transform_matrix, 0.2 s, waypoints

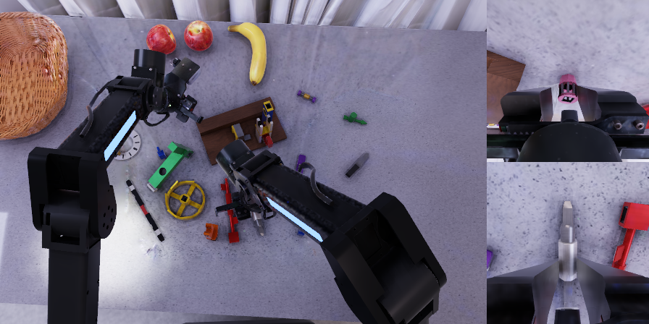R 312 -34 14, 0 0 -100, -23 97 0, 18. L 581 123 21, 39 -32 -86, 63 78 0, 25. Camera 156 -5 766, 34 -1 -94, -3 -100 0
right matrix: -0.972 -0.235 0.000 0.312 -0.235 0.972 0.004 -0.034 -0.001 0.004 -1.000 0.014; gripper: 0.018
left matrix: -0.671 0.629 0.392 0.581 0.544 0.777 -0.316 0.123 -0.504 0.001 -0.864 0.021; gripper: 0.025

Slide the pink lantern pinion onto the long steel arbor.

right matrix: -0.968 -0.250 0.000 0.313 -0.250 0.968 0.019 -0.032 -0.005 0.018 -1.000 0.026; gripper: 0.003
left matrix: -0.655 0.654 0.379 0.577 0.564 0.757 -0.329 0.121 -0.502 -0.002 -0.865 0.032; gripper: 0.011
